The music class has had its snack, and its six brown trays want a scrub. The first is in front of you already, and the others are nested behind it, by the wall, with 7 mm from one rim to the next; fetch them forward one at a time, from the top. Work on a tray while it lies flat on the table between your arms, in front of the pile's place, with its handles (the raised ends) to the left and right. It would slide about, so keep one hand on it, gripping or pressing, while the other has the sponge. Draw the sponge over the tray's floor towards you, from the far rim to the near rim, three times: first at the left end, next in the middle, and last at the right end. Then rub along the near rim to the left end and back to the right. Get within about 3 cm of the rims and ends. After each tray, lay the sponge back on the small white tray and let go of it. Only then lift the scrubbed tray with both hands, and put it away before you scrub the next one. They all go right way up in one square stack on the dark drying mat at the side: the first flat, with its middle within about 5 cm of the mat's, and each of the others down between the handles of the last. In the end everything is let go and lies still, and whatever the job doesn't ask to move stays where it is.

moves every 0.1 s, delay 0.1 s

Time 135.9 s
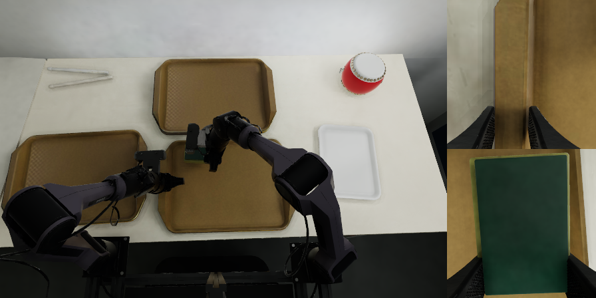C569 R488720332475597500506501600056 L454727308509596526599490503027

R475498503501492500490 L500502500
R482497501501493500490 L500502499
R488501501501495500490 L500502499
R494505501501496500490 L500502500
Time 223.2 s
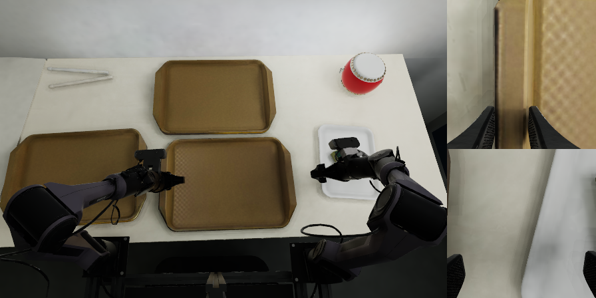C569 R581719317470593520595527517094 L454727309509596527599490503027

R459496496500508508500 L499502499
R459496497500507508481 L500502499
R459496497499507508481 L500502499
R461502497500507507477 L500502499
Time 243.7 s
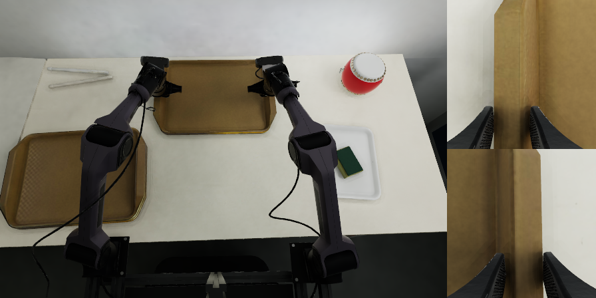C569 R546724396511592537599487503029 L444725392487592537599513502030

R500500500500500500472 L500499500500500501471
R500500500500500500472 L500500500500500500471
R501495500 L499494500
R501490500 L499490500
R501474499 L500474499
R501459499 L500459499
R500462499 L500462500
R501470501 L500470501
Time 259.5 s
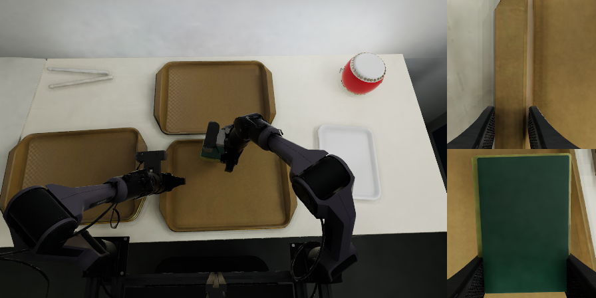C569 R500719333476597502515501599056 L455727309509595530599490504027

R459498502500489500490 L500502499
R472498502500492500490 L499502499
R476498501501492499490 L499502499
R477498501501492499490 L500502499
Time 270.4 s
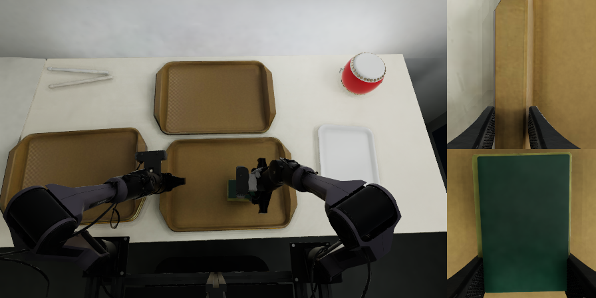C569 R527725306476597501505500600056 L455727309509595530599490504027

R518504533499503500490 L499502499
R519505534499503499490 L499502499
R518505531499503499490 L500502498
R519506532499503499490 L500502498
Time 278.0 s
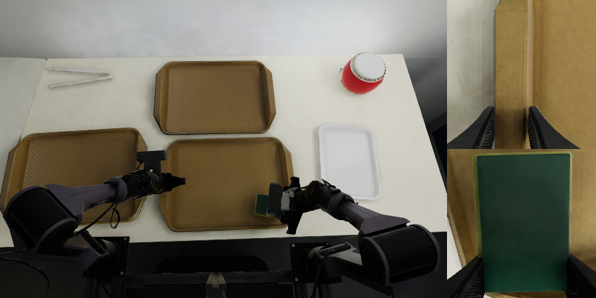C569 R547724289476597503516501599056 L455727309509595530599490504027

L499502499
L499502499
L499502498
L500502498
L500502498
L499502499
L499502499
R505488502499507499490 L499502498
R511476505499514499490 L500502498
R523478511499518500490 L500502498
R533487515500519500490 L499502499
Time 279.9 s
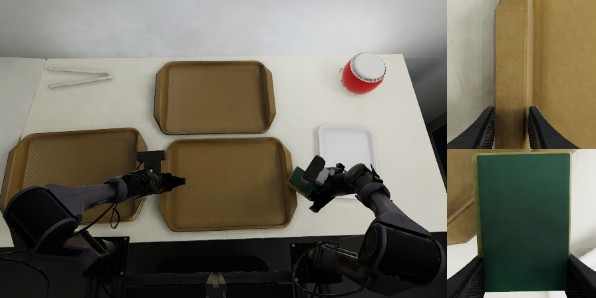C569 R575717304481597515563501578056 L455727309509595530599490504027

R538505519500516500490 L499502498
R538505519500516500490 L500502498
R539506520500516500490 L500502498
R541505521500517499490 L499502498
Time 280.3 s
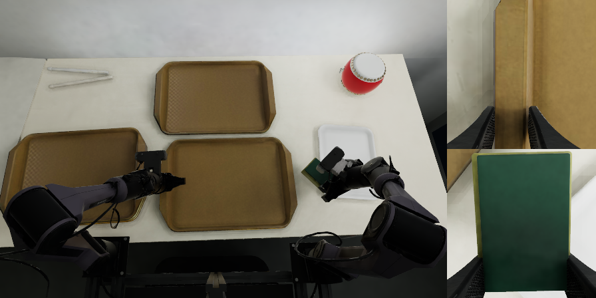C569 R587718310483597517575501566056 L455727309509595530599490504027

R541506521500518499490 L499502499
R541505521500518499490 L499502499
R539505519500517500490 L499502498
R535505517500515500490 L499502498
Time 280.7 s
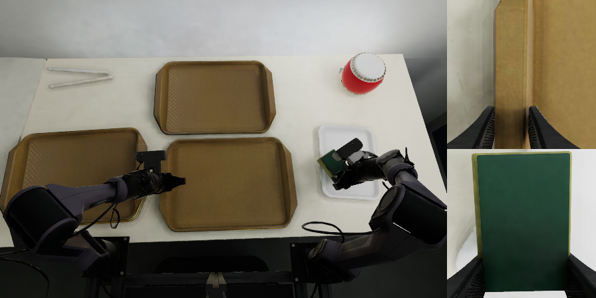C569 R600720317487597520586501550056 L455727309509595530599490504027

R529505513500513500490 L499502498
R521509509500510500490 L499502498
R516512506500507500490 L499502498
R513513504500505499490 L499502498
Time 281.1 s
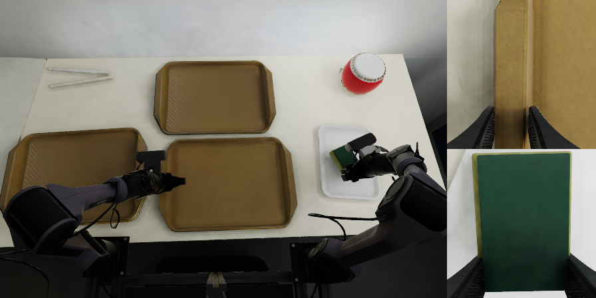C569 R607722321488597520591503541056 L455727309509595530599490504027

R512511504501505499490 L500502498
R510509505501504499490 L499502498
R508509504501503499490 L499502499
R506509503501503499490 L499502499
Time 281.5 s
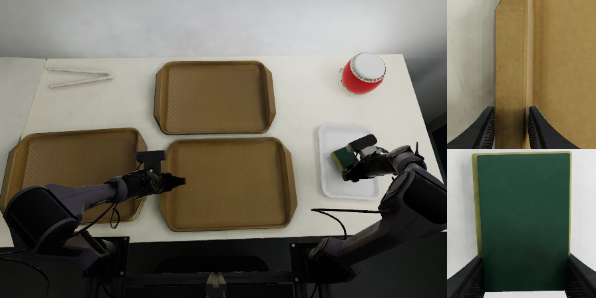C569 R609725321489597520592502539056 L455727309509595530599490504027

R505509503502503499490 L499502498
R504508502 L499502498
R503508501 L500502498
R502507499500501500540 L500502498
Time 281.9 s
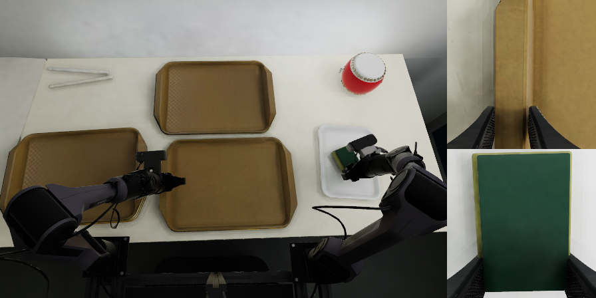C569 R610726322490597522593501537056 L455727309509595530599490504027

R501506498500501501540 L499502498
R501504498500501501531 L499502499
R501504498500501500512 L499502499
R501503498 L499502498
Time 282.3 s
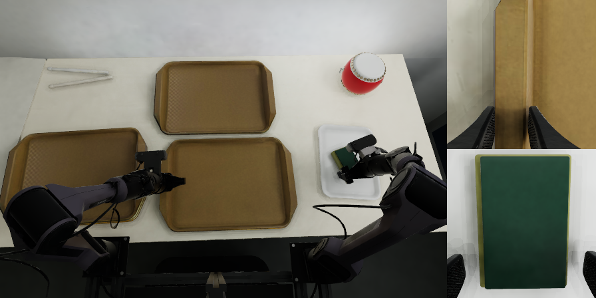C569 R610727322490597522593501538094 L455727309509595530599490504027

R502503498 L500502498
R501503498 L499502498
R500503498 L499502499
R500502499 L499502499
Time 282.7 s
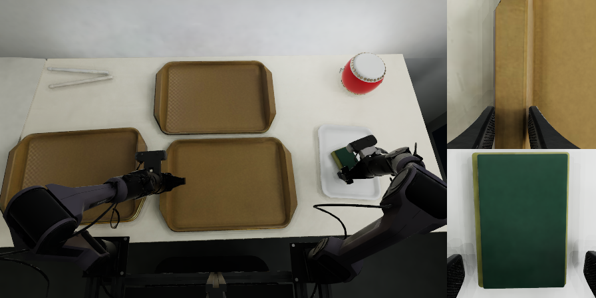C569 R611728322490597522593501537095 L455727309509595530599490504027

L499502498
L500502498
L500502498
L499502498
L499502499
L499502499
L499502499
L499502498
L500502498
L500502498
L499502498
L499502499
R499486500500502502500 L499502499
R498473499499503504500 L499502498
R488468498499505506500 L500502498
R478469497499506508500 L500502498
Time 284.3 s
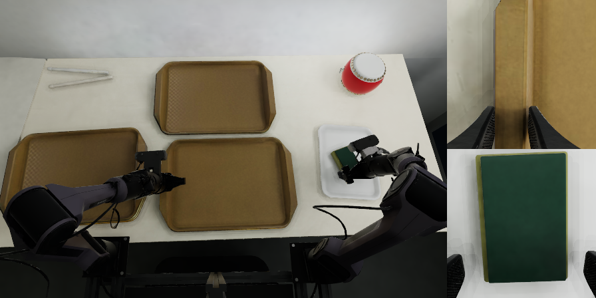C569 R610723322487597522594505533095 L455727309509595530599490504027

R468480495498506509492 L499502498
R461489493498506509492 L499502499
R455495493498506509492 L499502499
R455496493498507509495 L499502498
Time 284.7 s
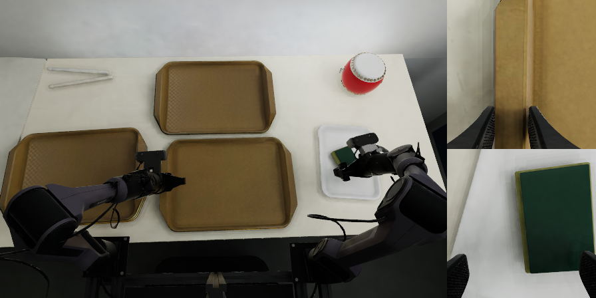C569 R599719320480596521595514526085 L455727309509595530599490504027

R456496494499507509493 L500502498
R457495495499507509495 L499502498
R457495495499507509493 L499502499
R458495496500507508495 L499502499
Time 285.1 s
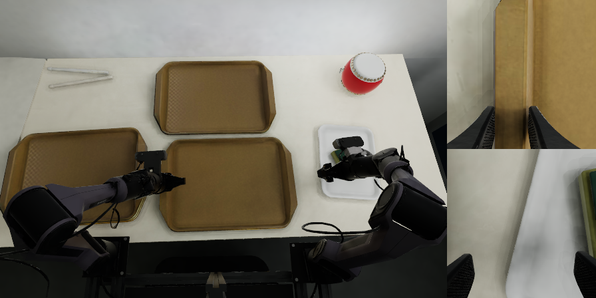C569 R585719317472594520595525519076 L455727309509595530599490504027

R458496495500508508494 L499502498
R459496496500508508495 L500502498
R459496496499507508493 L500502498
R458496496499507508495 L499502499
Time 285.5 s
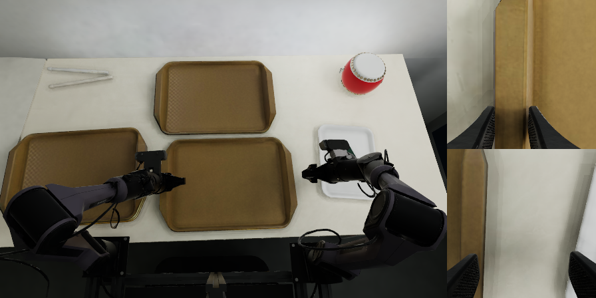C569 R572719316465591521594534511068 L455727309509595530599490504027

R461502496500507508494 L499502499
R464508496500507507500 L499502499
R477520500501504505500 L500502498
R489530502 L500502498
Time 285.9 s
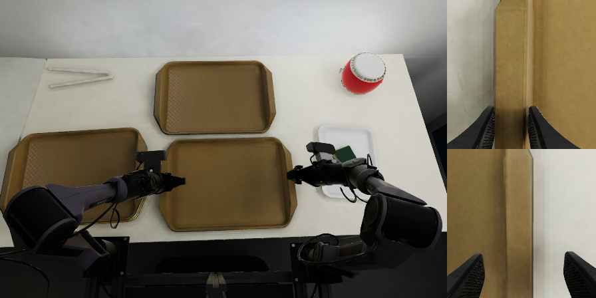C569 R560722314459588523591541504062 L455727309509595530599490504027

R496523502 L499502498
R499511501 L499502499
R498502501 L499502499
R497501499 L499502498
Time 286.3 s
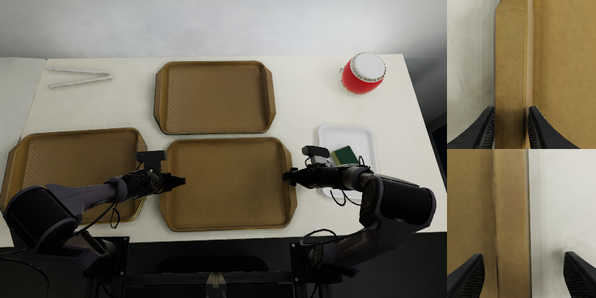C569 R560727315459588524591541503062 L455727309509595530599490504027

R497501499 L500502498
R497500499 L500502498
R498500499 L499502498
L499502499
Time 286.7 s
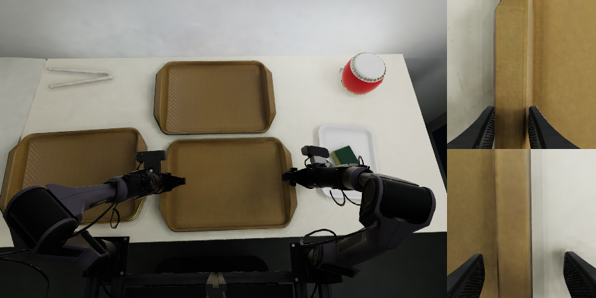C569 R560728315459588524591541503062 L455727309509595530599490504027

L499502499
R499500499500500500460 L499502498
R499500499500500500460 L500502498
R499500500500500500460 L500502498
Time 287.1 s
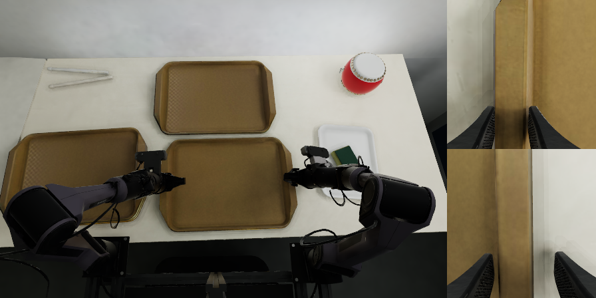C569 R558727315457587523590543504028 L455727309509595530599489503027

R503501501500501498472 L499502498
R505501501500501498476 L499502498
R505501501500501498476 L499502498
R504501501500500498476 L499502498
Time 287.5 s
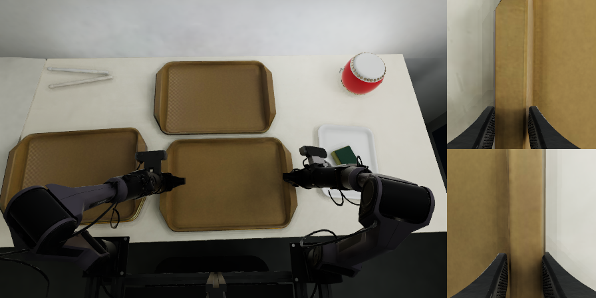C569 R557727315457587523590544504025 L455727309509595530599489503027

R504496501 L499497498
R504491501 L499492498
R504481501 L498482498
R502472503 L498472499
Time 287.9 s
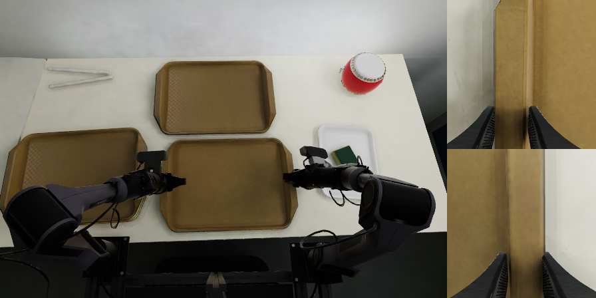C569 R558726313458588522590543502025 L456727309510595529599488503027

R501466505 L497464501
R501463506 L497461501
R501473505 L497471500
R501484504 L497482500
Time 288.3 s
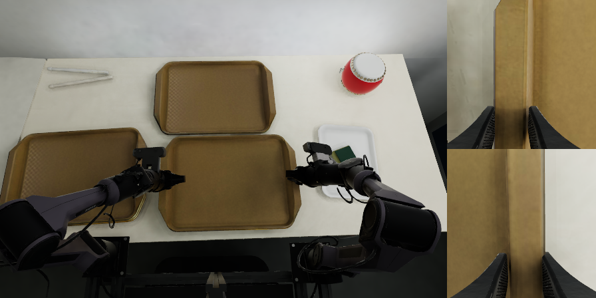C569 R558717314458588522591542502025 L456718309510595530599488503027

R501491504 L497489500
R501492505 L497491500
R501492505 L497491500
R500493505 L497491500
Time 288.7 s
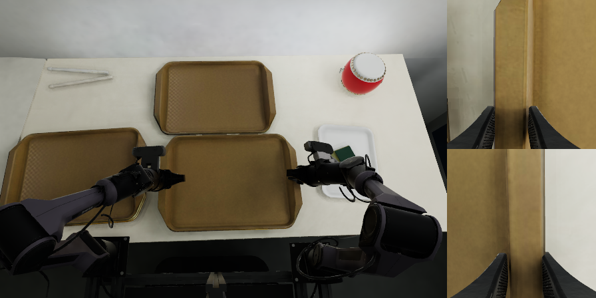C569 R558716313458588521591542502025 L456717309510595529599489503027

R501494505 L497493500
R501496504 L498496500
R501498503 L498498500
R502499502
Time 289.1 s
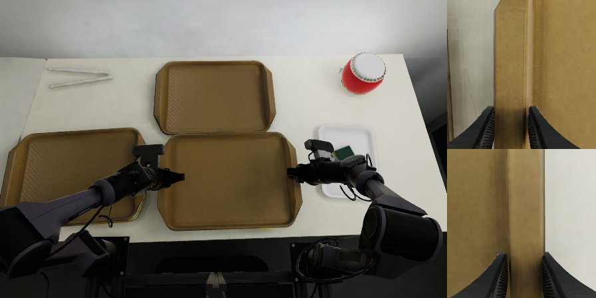C569 R558715314458588522590543503025 L456715309509595530599489503027

R502500501
R502500501
hold
hold
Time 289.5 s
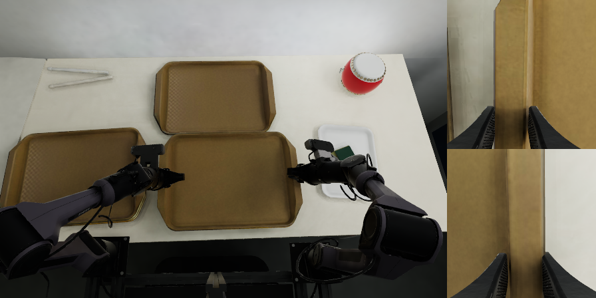C569 R558715314457588522590543503025 L456715309510595530599489504027

R490490501 L488491499
R480481500 L477482499
R468483499 L466484497
R462490497 L460491496
R459498496 L457499495
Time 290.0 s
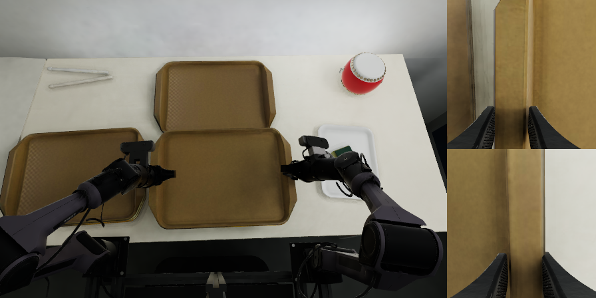C569 R549709315457587524590543504025 L447709309510595530599488504027

R458501496 L456503495
R458502496 L456504495
R458502497 L456503496
R459502496 L456504496
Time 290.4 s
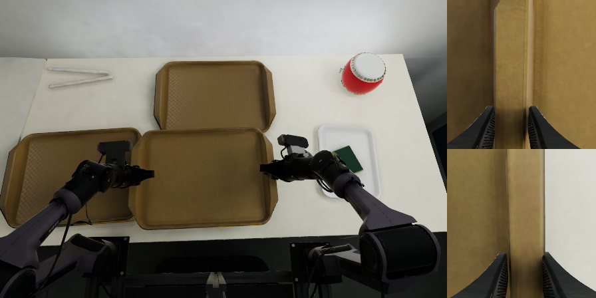C569 R535708315458587524590542505025 L432709309510595530599488505027

R459504496 L456504496499500501490
R459505495 L456504497
R458505496 L455503499
R458504496 L455502500502502502490
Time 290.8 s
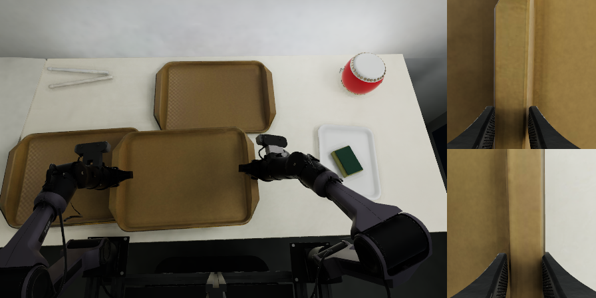C569 R520707315458588523591542507025 L418710307511596527599487507027

R459504496498502500490 L455502502502502502490
R459505496497502500490 L455501504503502502490
R458505496497503500490 L454500506503503502490
R457504496497503500490 L453499506503503503490
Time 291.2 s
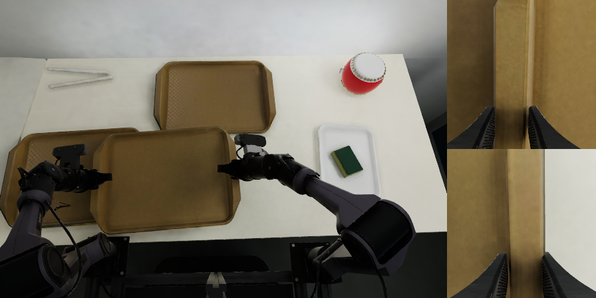C569 R506707315458588524591541509025 L404710305512596527598485508027

R457504494496504500490 L452499507503503503490
R457505493496504500490 L452499506503503504490
R457505493496504500490 L452499506503503504490
R457505493496503500490 L452499505503503504490
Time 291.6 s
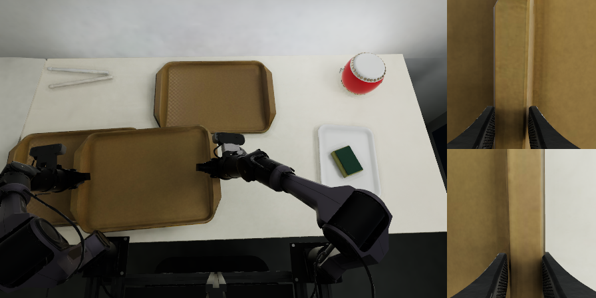C569 R492707316458588525591540510025 L390710306512595528598485509027

R457505492495503499490 L451500505502503504490
R458505491495503499490 L452500504502503503490
R458505490495504499490 L452500504501503503490
R458505491495504499490 L452500505501503503490
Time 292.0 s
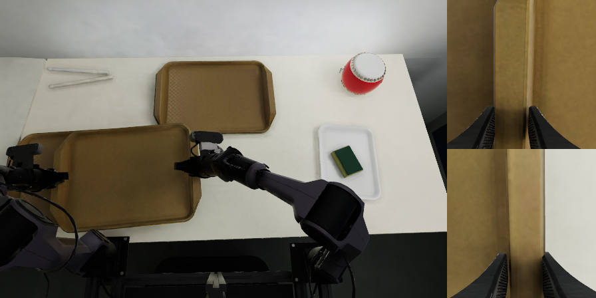C569 R477707317458587525591541511025 L375710306512595529598485509027

R458505492495504499490 L453501506501503503490
R459505492494503499490 L453501505501503503490
R459505492494503498490 L453501505501503503490
R459504492494503498490 L453501506501503503490
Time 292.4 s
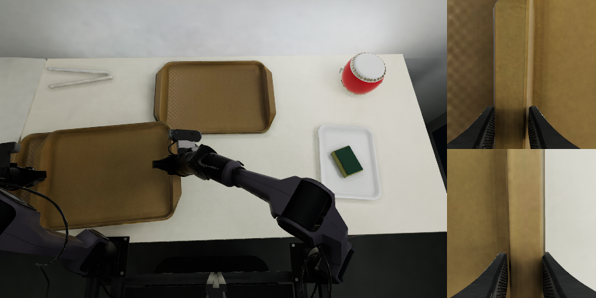C569 R462707319458587525591541511025 L360710307512595530598484509027

R459504493495504499490 L453501507501502503490
R459504493495504499490 L453501507500503503490
R459504493495504499490 L453501507500503503490
R474504491495504498490 L467501506500502503490
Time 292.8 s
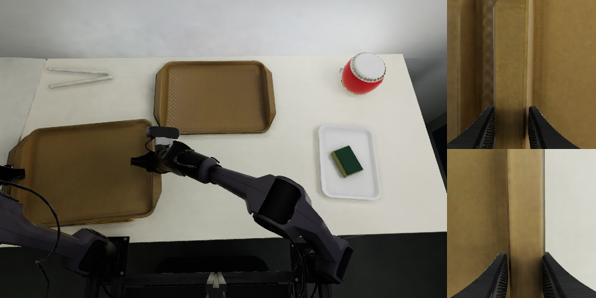C569 R447707321458587525591540511025 L346710309512595530598484509027

R477506491495503498490 L471503506500502503490
R478508492495503498490 L472505506501502503490
R477509492495503499490 L471506506501502503490
R486508490495504499490 L480504505500503503490
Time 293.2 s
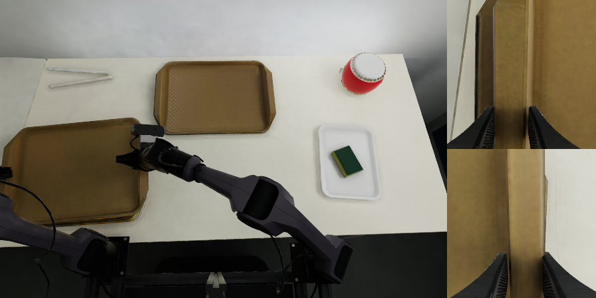C569 R439707322458588524591540512025 L337711310513595530598484509027

R493512489495504498490 L487508505500503503490
R498515490496504498490 L492512505500502503490
R499517490496504499490 L493514505501502503490
R499517491496503499490 L494513505501502504490
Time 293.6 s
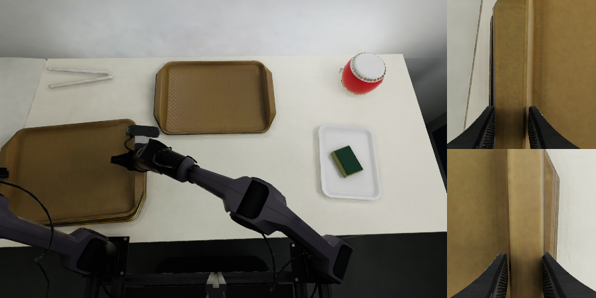C569 R437709321459588524591540511025 L335713310513595529598483509027

R499517492496503499490 L494513505501502504490
R500517492496503499490 L494513505501502504490
R500517492496503499490 L494513506501502504490
R500517492496503499490 L494513506501502504490
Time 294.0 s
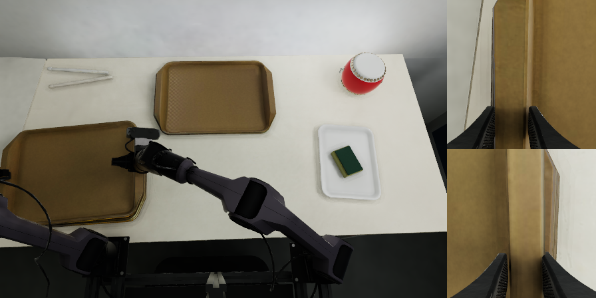C569 R437712321459588524591540511025 L335716310513595529598484509027

R500514492496503499490 L495510506501502504490
R501511491496503499490 L495507506501502504490
R501509491496504499490 L496506506501502504490
R502509491496504499490 L496505506501502504490
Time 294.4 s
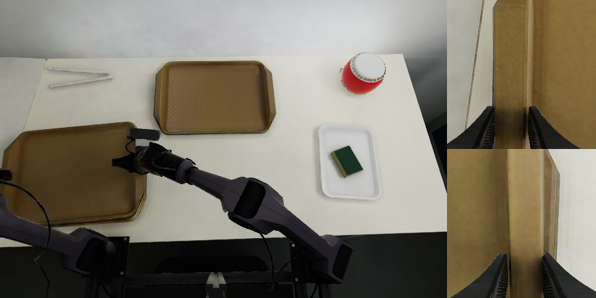C569 R436714321458588524591540511025 L335718310513595529598484509027

R502509491496503499490 L496505505501502503490
R502508491496503499490 L497505505501502503490
R502507492496503498490 L497504505501502503490
R502505494497503499490 L497502504
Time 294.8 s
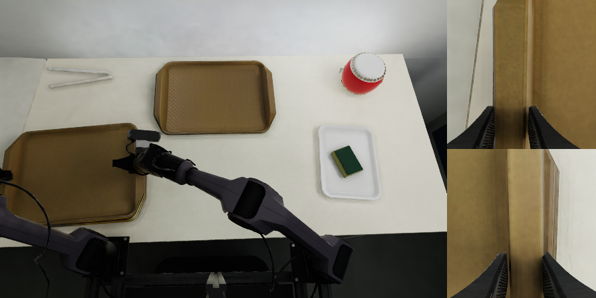C569 R436715321459588523591540510025 L335719310513595530598484508027

R501504495497502499490 L497501503
R501502497 L497500502
R501501498 L497499502
R501501498 L497499502
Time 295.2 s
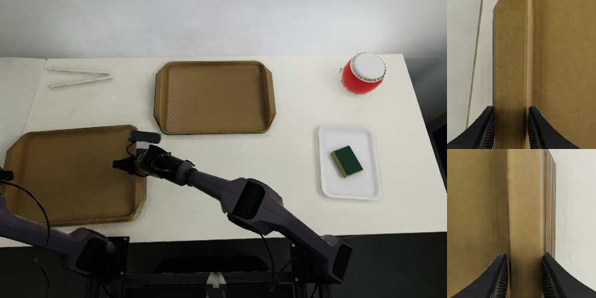C569 R437716320459589523591540508025 L335719311512595530599485507027

L497499501
L497498501
L497499500
L497499500
L497499500
L498499500
L498499500
L498499500
L498499500
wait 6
R500500500501500500522 L499499500500500500520
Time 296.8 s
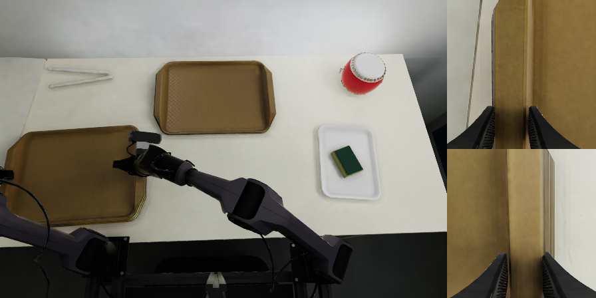C569 R437716320460589522591540507025 L335719311512595530599485506027

R500500500501500500522 L499499500500500500520
R500500500500500500517 L499499500500500500515
L508502498499500496500
L509502498499500495500
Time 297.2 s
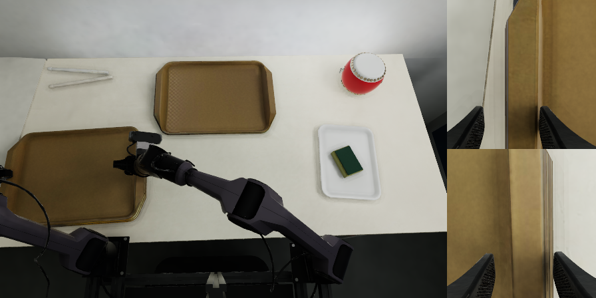C569 R437716319460589522592540506046 L332719312508595531599490506046

L508502498499499496500
L508502498499500496500
R503486501 L507488499499500496500
R507473502 L506474499499500497500
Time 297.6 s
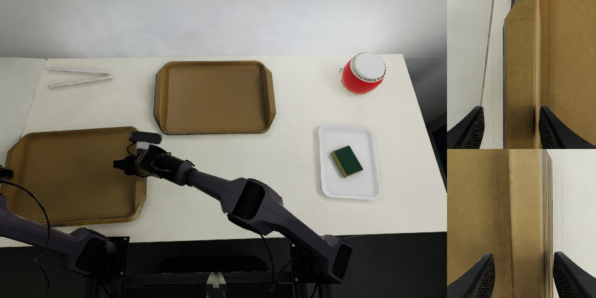C569 R437716319460589522592540506046 L333718312510595531599488506046

R517471508501500498500 L513471507
R526475515501500497500 L521476514500500502500
R534488521501501495500 L530487521
R537497524501501494500 L536497524500501502500
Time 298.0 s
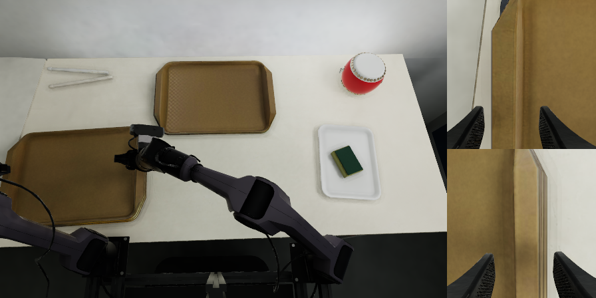C569 R443707323461589524592538507046 L339709314510595531599487506046

R538500524501501494500 L535501525
R537500523502500494500 L533502525500500503500
R537498523502500494500 L533501526500499503500
R536497524502500495500 L533501526500499504500
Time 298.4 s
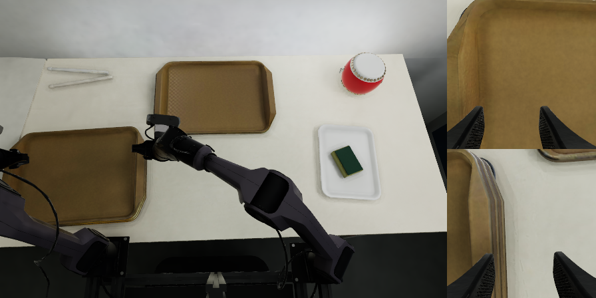C569 R456707330468592524595532506046 L351709322509595530599489505046

R536497525502500495500 L533500525500499504500
R537498526502501494500 L533500525501500504500
R537498525502501494500 L532500525501500504500
R537498524502500494500 L532501525501500504500
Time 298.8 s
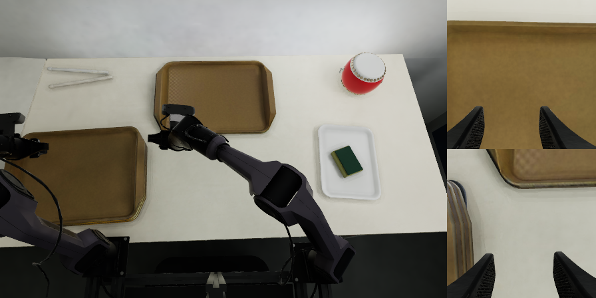C569 R467706338473593526596527505046 L363708330506595530600492505046

R538498524503500494500 L533501525501499503500
R538498524503500493500 L533500525501499503500
R538498524502500493500 L533500525501499503500
R538498525502500493500 L533500525501500504500
